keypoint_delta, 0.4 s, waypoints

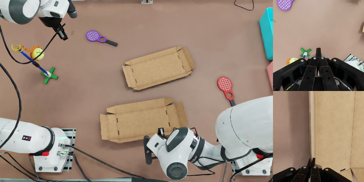R 79 985 91, -9 91 41, -11 -42 90, 4. L -350 673 489, -2 100 1, 54 2 -84, 0. Camera 1036, -4 94 33, 100 4 0

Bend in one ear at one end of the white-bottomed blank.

R550481530510510457513521452 L524520450501500500509500504
